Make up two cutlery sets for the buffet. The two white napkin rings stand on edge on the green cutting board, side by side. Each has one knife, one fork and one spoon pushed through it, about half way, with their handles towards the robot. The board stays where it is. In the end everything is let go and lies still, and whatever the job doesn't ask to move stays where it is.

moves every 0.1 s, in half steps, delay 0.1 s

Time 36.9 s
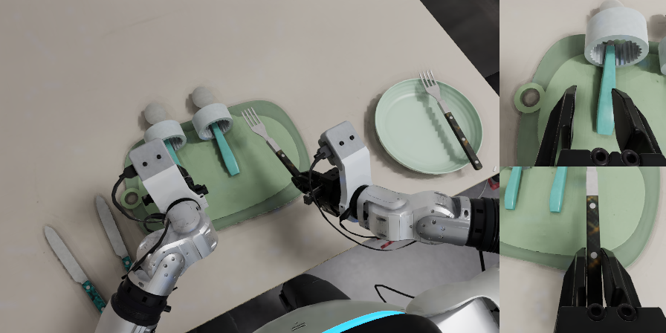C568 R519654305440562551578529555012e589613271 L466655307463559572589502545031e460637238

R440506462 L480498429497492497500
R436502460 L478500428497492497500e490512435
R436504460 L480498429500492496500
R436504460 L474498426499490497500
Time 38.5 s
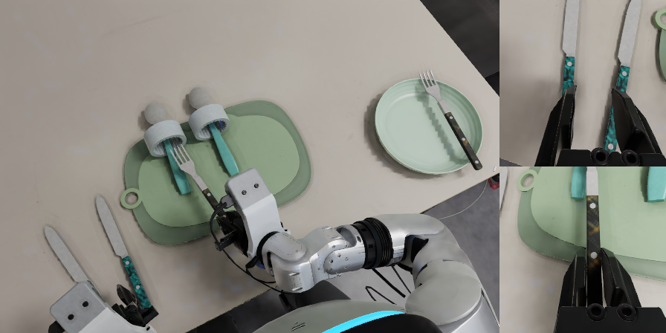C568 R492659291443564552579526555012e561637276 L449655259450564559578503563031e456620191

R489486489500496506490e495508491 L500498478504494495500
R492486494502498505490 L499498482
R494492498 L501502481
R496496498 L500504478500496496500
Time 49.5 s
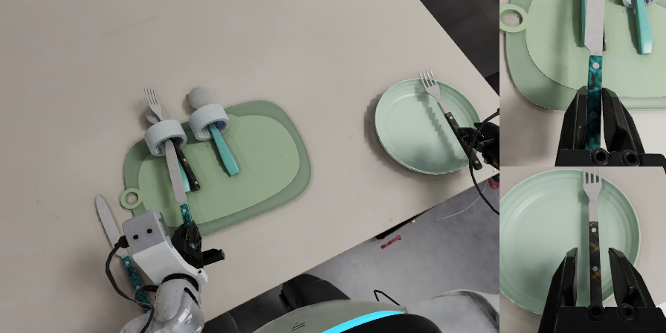C568 R597656329475561576596503529026e598602256 L478657289496561579593473525013e452633217

R507552488492498494500 L480506548500498504490
R505536489493498495500 L483506551500496511490
R499520497497498497500 L485508552500494515490
R499512497 L484508554499492519490
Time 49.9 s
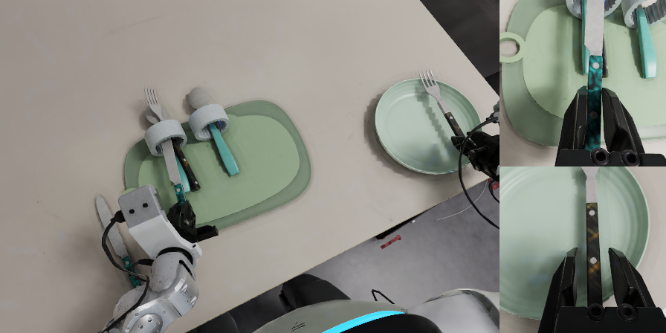C568 R598662328476563574596503529026e597607257 L476657299493560580594476526013e453634225

R498506499 L479508554499490523490
R498504499499496497474 L479504554497490523490
R498502499499496497474 L476504553495490522490
R498502499499496497487 L475500550493490521490
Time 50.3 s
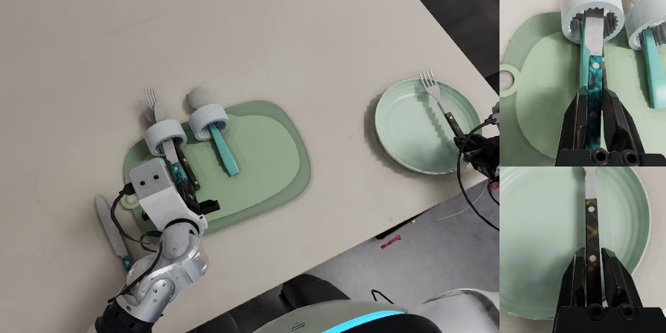C568 R598663328476563574596503529012e597607257 L473657308482559579594488530013e456635235

R498502499499498497489 L473500549494490519490
R498492499499498497489 L475500544495492517490
R498482499498500499489 L477502538498492516490
R493464497 L485506526502496512490
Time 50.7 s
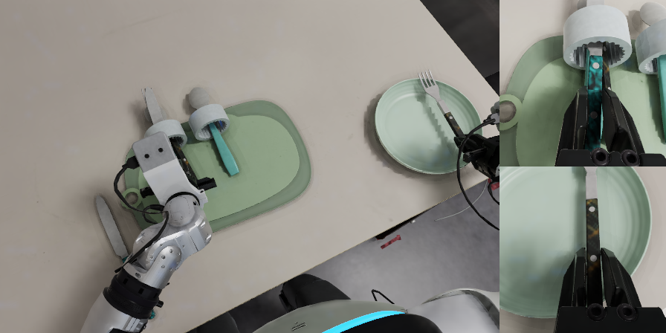C568 R598662327476565572595501531012e597605257 L470658316473559576594498535013e458634242

R483448499501500503490 L491508516505498509490
R454448496504496506490 L494502510508498506490
R427456493507494509490 L497500507507498505490
R411468491509492510490 L500498506
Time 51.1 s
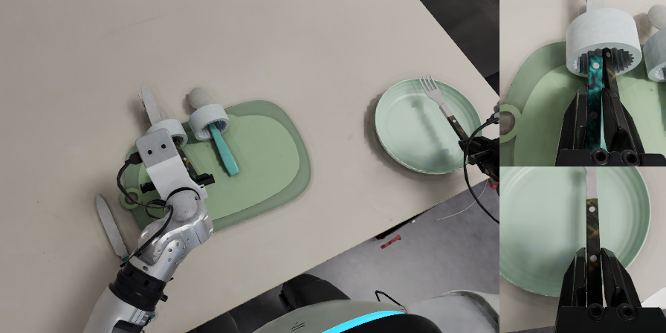C568 R594658322476569568595501532012e598597255 L469660317470557577593501536013e459634243

R408470492511492511490 L500496506
R425476497510494508490 L498496506
R432484487507494505490 L498494504502500501514
R430488481503494503490 L498494504502500501511
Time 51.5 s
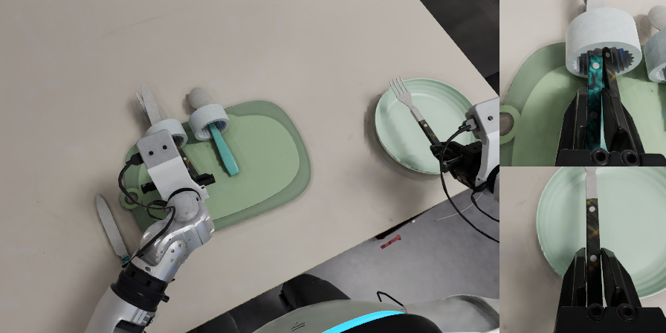C568 R581655320471566570593504536012e598594252 L469660317470556577593501536014e460634243

R437492480503494503490 L498496504502500501508
R435492479503494503490e502508490 L498496504
R432494476503494503490 L498496504
R438496476500494504490 L501496503
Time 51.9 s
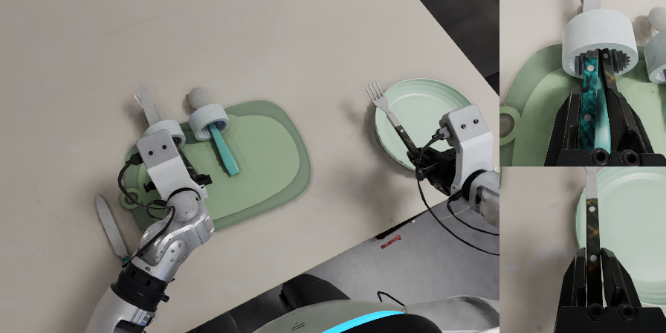C568 R569654316467564569592505540012e598594252 L468660317470556577593501536022e460634243

R438498472498492504490 L503490499
R432498471498492504490 L503482497
R437496476498494504490 L504482495
R435498473500494504490 L496472488
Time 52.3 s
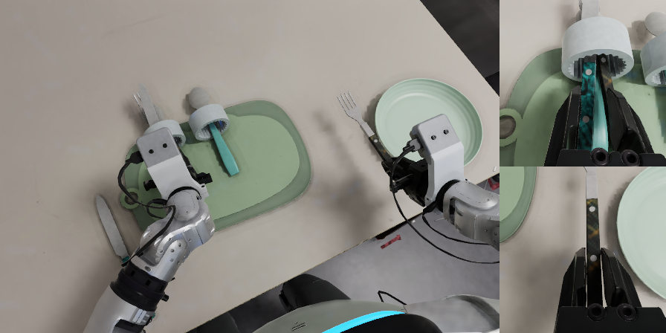C568 R557654312462565566589506545012e598595254 L469658318470555578593501536022e459633243

R433500470498496506490 L491462479
R439500470498496506490 L493464480
R442504467495498507490 L479472467501502498505
R439508464493498506490 L460478455501504498505
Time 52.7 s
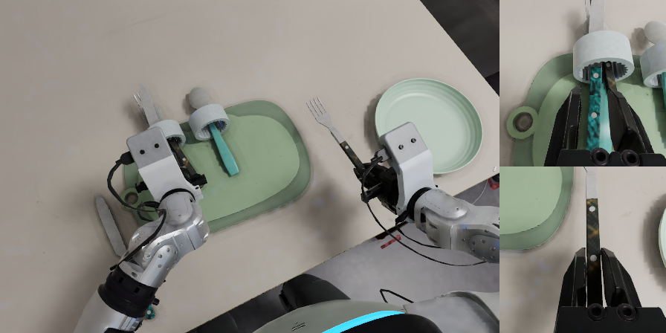C568 R546652309459563566587506549012e596596259 L466652314469554578593502536024e455631240

R442510463491498505490 L459484453
R450524449486496498490 L463486454502506496505
R448518454490494498490 L457490452502504496505
R439508459494490500490 L448492448503504499500
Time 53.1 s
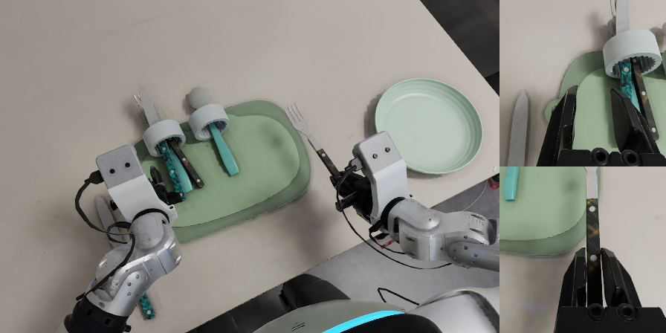C568 R535652305456562564586510550012e595606262 L456650305469554578594503535031e449627230

R440510462494490500490 L449486451504504495505
R441512465494492498490 L445484449506504496505
R443512465494494500490 L447484450506504496500e490462424
R445514471496494498490 L447484452505504498505e496458427
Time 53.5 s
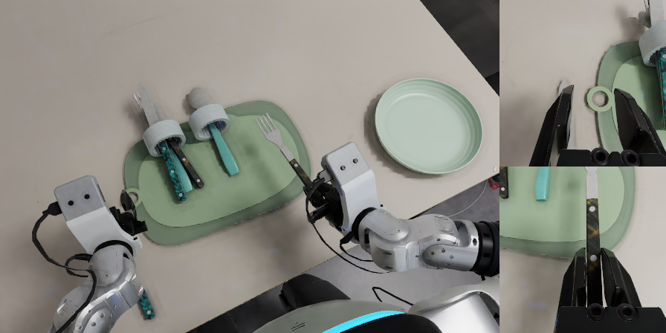C568 R524653301453562562584511553012e590619266 L446650294472555579594501533036e445620216

R449516477496494498490 L441478454507504499505
R450516484 L436474456507502503500
R470510489 L456478475508500501500
R473506491 L460476481510500502500
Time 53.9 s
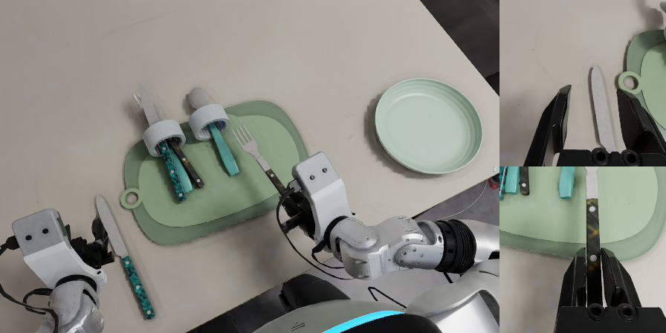C568 R516655298452564560583512554012e583629269 L438648286474554580595500531040e445612205

R473504493 L460482477506500502500
R466502492 L457488469
R473502493 L463480480506500502500
R474500494 L468484484506500502500
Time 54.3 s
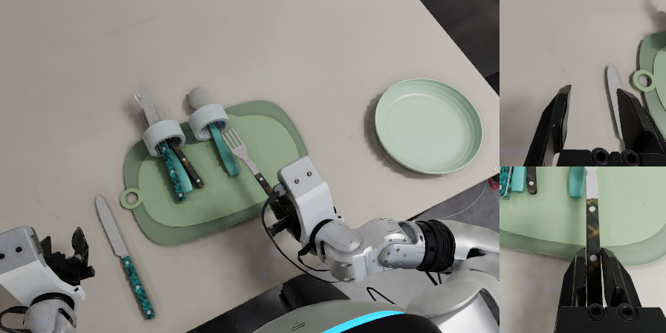C568 R512657298453565560584511554012e578632271 L432647281475553581595499530040e446608201

R479498493 L472486488
R481498494 L477488488503498503506
R483496495 L478492486501498503506
R481494494 L478494486
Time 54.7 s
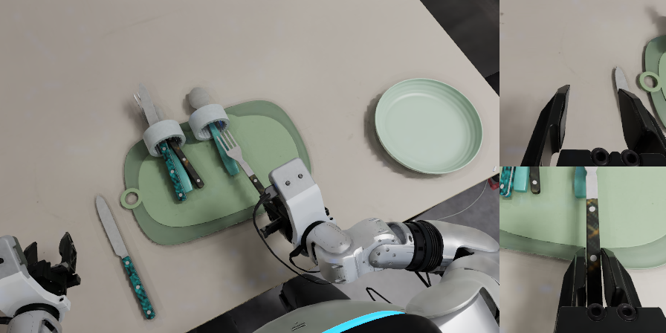C568 R510658297453565560584511554012e575634271 L429645279475551582595499530045e447606199

R481494494 L478496486
R481494494 L478498486
R485494494 L483498489
R489492495 L488498493
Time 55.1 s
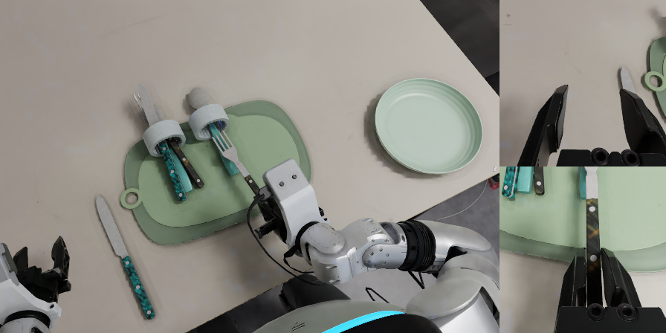C568 R509658297453565560584511554012e574635271 L427645278475550583596499530046e448606197

R491492496 L492500494
R489492495 L492504494
R491490496 L492504494
R493492495 L492504492
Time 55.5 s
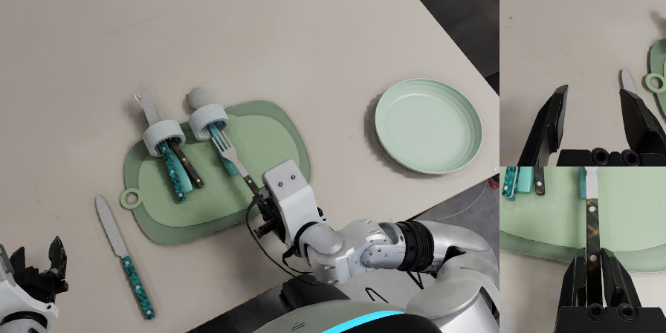C568 R508658297453565560584511554012e573635271 L427644278475550583595499530046e448606197

R495494496 L496504494
R496498498
hold
hold
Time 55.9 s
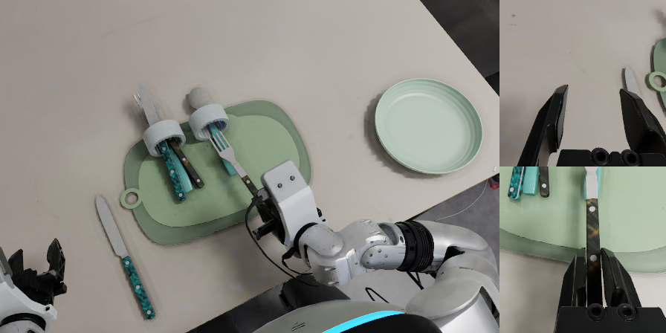C568 R508658297452564560583511554012e573635272 L426645277474550582595499530046e448606197

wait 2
L513504495
L525510487496500498500
L550514480494500498494
L565516473492498499494
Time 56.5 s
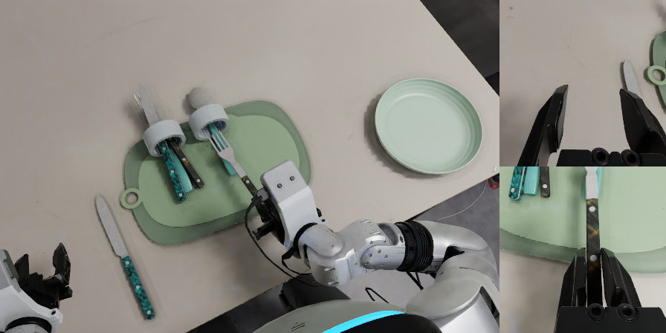C568 R508657297452564560583511555012e573635272 L430647274474553581595499531044e449606195

L567514476494498500500
L567514474494500500494
L571516471493500497494
L574520468491498496500
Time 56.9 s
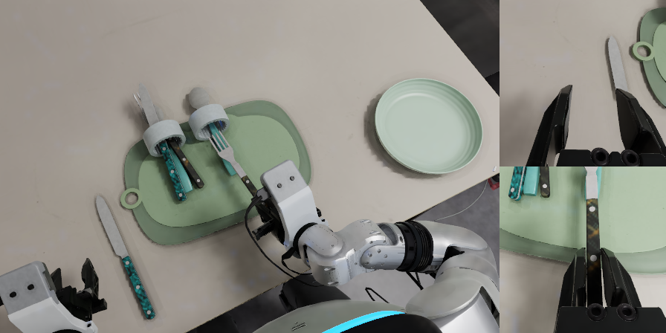C568 R508658297452564560583511555012e573635272 L441650269473558577594500533035e452607191

L570518473493500497494
L563520474493500497495
L553518477493500497500
L545516480493500495500
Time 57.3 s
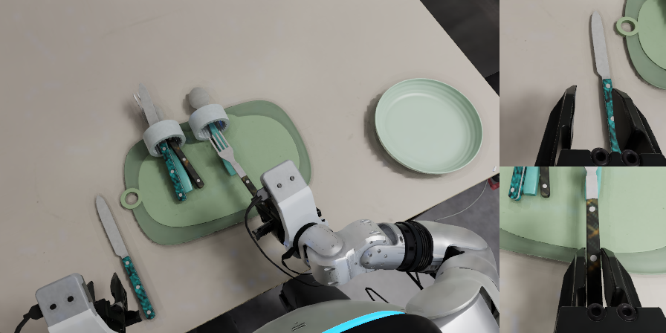C568 R508658297452564560583511555012e573635272 L450652265472561574594501535030e454608189

L539514484495500496500
L531512487
L529510488497500497500
L526510489e497496503
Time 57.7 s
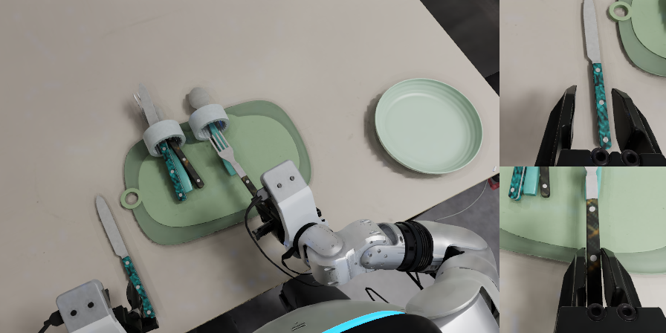C568 R508658297452564560583511555012e573635272 L454654263472562573593501536030e454608189

L528508490498502495500e481472520
L527506492498500495500
L526506489499498493500
L519506491499496491500
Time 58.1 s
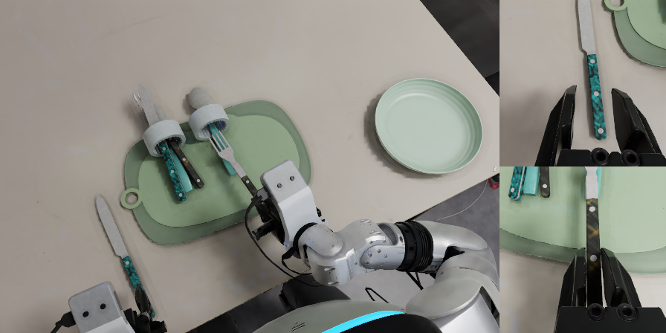C568 R508658297452564560583511555012e573635272 L457655262472564572594503533030e451604193

L515504491501496492500
L511502494500498494500
L510502496
L510502496
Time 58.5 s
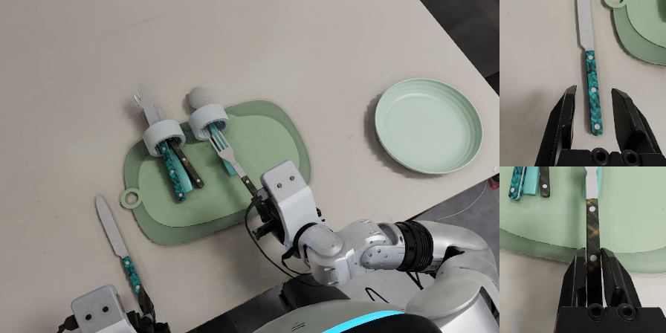C568 R508658297452564560583511555012e573635272 L458655261472564572594502535030e449602196

L510504496
L508502497
L507500499
L504498500
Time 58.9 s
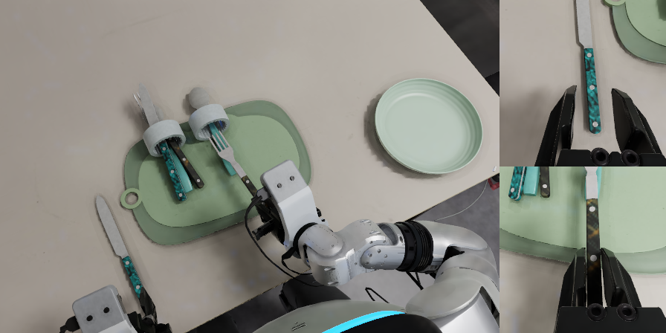C568 R508658297452564560583511555012e573635272 L458656261472564571594501535030e449602196

L504498500
L504498500
L504498502
L506498502
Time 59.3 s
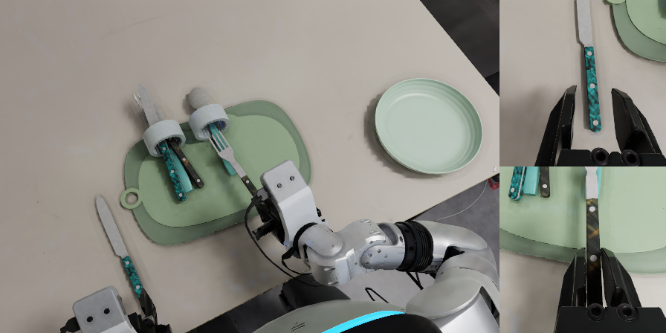C568 R508658297452564560583511555012e573635272 L459656260472565571593501536030e449602196

L504498502
L504498502
L504500500
L504498502
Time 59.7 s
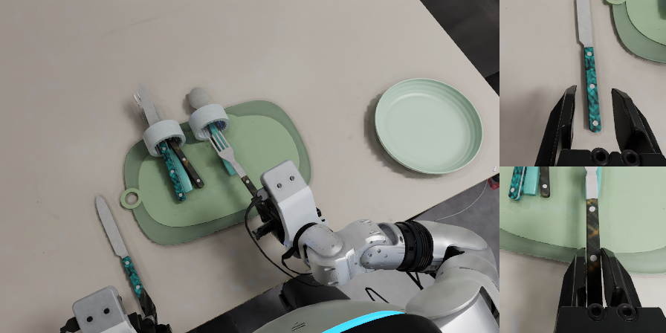C568 R508658297452564560583511555012e573635272 L458656261472564571593501536030e449603196

L504498502
R501502503 L501504507499498497500
R500504506 L499510513497494497500
R496506520 L491528522491486496500
R491508531 L483546525483482495500
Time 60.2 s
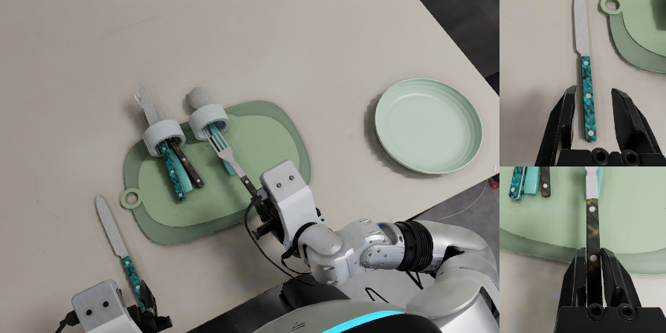C568 R507658298452564560583511555012e572635272 L459655265471562573592498538030e449608197

R484506543502500501490 L477562519478480495500
R481506546 L467574506473480497500
R477506549502500501490 L471566497480486500500
R475506548 L472554495485490505500
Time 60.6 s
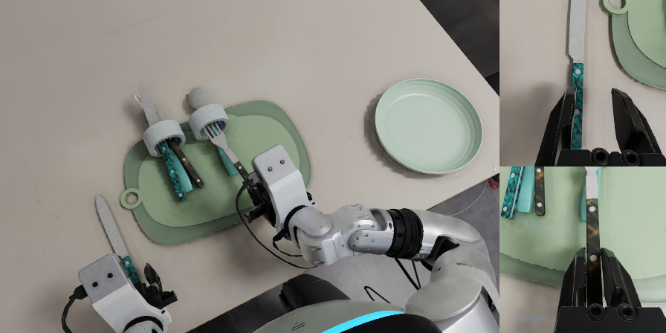C568 R503659306451562561582511556012e569634276 L458663270470569566589496545030e449620201

R472504551505506498490 L474540494491494507500
R468502556508508497490 L476528496495496507500
R467502558510510496490 L478520495495496507500
R472504557509510493490 L480520492494494504500
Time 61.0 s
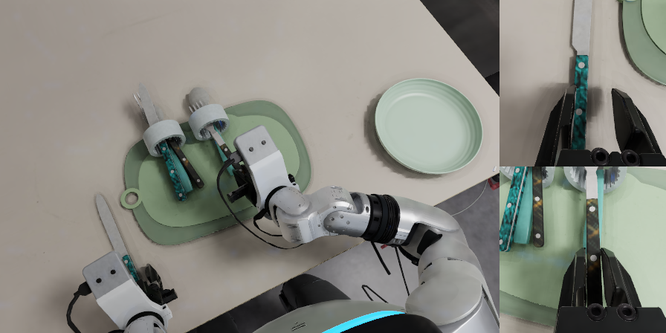C568 R497659314453560564584509554012e562634279 L457665270469569565589497546030e450623202

R473500554508510492490 L480520490492494503470
R477498555508510492490 L480520490492494503470
R482502549507508494490 L484520491492496503485
R487504542507506494490 L481520488491496505500
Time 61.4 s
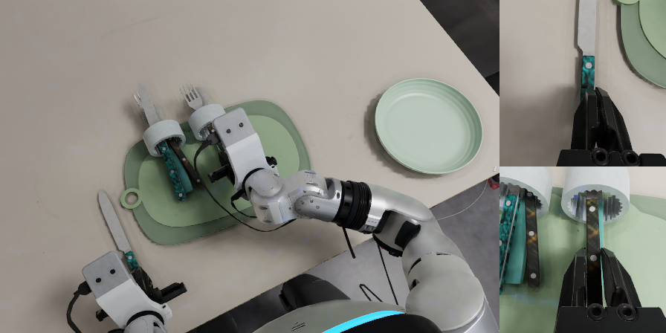C568 R491659323458559569587503550012e555633282 L457665271469569566589496546000e450623202

R492508529507506499490 L483508489491496505500
R495510517508504501490 L488496488492496503500
R498506510507502503490 L491476490494498500500
R500506506506500502490 L499458497498502495500
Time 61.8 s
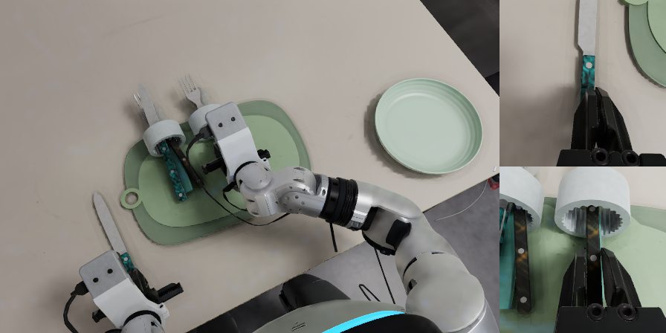C568 R490662326460557572588501548012e552633282 L456665269467571562588500547000e449620202

R500500504 L509450510505508487500
R500498504 L515456517511512479500
R500496504502502501514 L519464521515516474500
R500496504502502501511 L520464526517518470500
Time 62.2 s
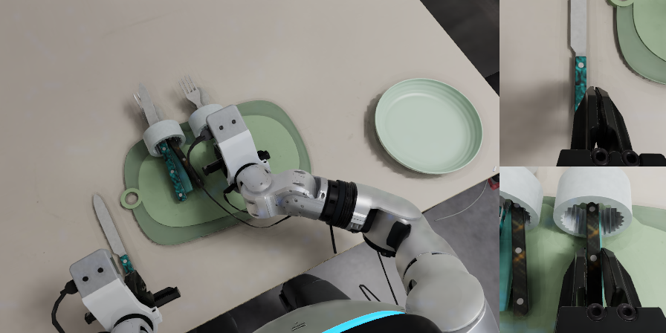C568 R490662326459556572587501548014e552633282 L458659269480573565591490540000e447612201

R501496503502502501508 L521462528519518471500
L518464529519518471500
R500488500 L521466533520516474500
R502480496 L522468535518514477500
